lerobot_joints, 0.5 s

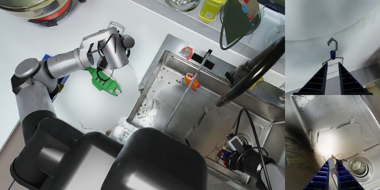R joints -37 -91 72 -110 73 -28 35, 259 -291 144, 14 47 -87, 91 -41 -8, 17. L joints -34 52 -27 -111 28 99 -133, 438 336 235, 33 34 -88, -11 94 32, 27. Camera 116 23 1203, 17 9 -98, 47 -88 0
{"right_j1.pos": -36.9, "right_j2.pos": -91.2, "right_j3.pos": 72.3, "right_j4.pos": -110.5, "right_j5.pos": 73.3, "right_j6.pos": -27.6, "right_j7.pos": 34.6, "right_grip.pos": 16, "left_j1.pos": -34.1, "left_j2.pos": 51.7, "left_j3.pos": -27.1, "left_j4.pos": -110.8, "left_j5.pos": 27.9, "left_j6.pos": 98.5, "left_j7.pos": -133.2, "left_grip.pos": 26}

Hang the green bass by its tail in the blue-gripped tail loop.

{"right_j1.pos": -36.9, "right_j2.pos": -91.2, "right_j3.pos": 72.3, "right_j4.pos": -110.5, "right_j5.pos": 73.3, "right_j6.pos": -27.6, "right_j7.pos": 34.6, "right_grip.pos": 0, "left_j1.pos": -34.1, "left_j2.pos": 52.6, "left_j3.pos": -29.9, "left_j4.pos": -107.6, "left_j5.pos": 28.0, "left_j6.pos": 94.1, "left_j7.pos": -133.9, "left_grip.pos": 27}
